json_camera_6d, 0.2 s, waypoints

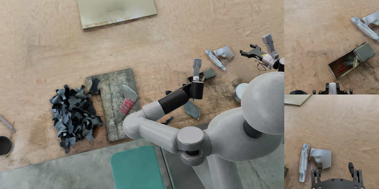R 620 -269 1390, -42 -52 74, 87 -47 16, 69. L 282 -52 1382, 7 -14 99, 99 8 -6, 19. Camera 1379, 0 -29 -96
{"right": {"position": [0.620, -0.269, 1.390], "rotation": [-0.270, -0.710, -0.650, 0.865, -0.475, 0.160], "gripper": 0.069}, "left": {"position": [0.282, -0.052, 1.382], "rotation": [0.075, -0.987, -0.143, 0.994, 0.084, -0.064], "gripper": 0.019}}

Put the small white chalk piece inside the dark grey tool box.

{"right": {"position": [0.620, -0.269, 1.390], "rotation": [-0.270, -0.710, -0.650, 0.865, -0.475, 0.160], "gripper": 0.069}, "left": {"position": [0.314, -0.083, 1.379], "rotation": [0.085, -0.983, -0.161, 0.996, 0.089, -0.023], "gripper": 0.000}}
